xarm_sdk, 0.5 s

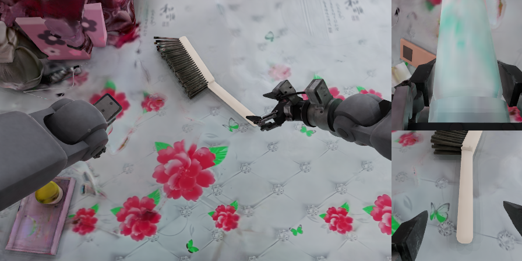R 591 -114 92, 46 62 -64, 80 -60 0, 88. L 455 329 166, 34 34 -88, -56 -67 -48, 57. Camera 154 2 855, 43 6 -90, 3 -100 -6
right.set_servo_cartesian([590.9, -114.2, 92.0, 179.9, -50.1, 53.5])
right.set_gripper_position(845)
left.set_servo_cartesian([455.0, 328.8, 165.9, -151.3, -1.8, -41.0])
left.set_gripper_position(550)

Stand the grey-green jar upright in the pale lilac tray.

right.set_servo_cartesian([591.0, -114.1, 92.0, 179.8, -50.1, 53.5])
right.set_gripper_position(848)
left.set_servo_cartesian([384.3, 354.3, 174.7, -156.5, 13.6, -55.2])
left.set_gripper_position(161)
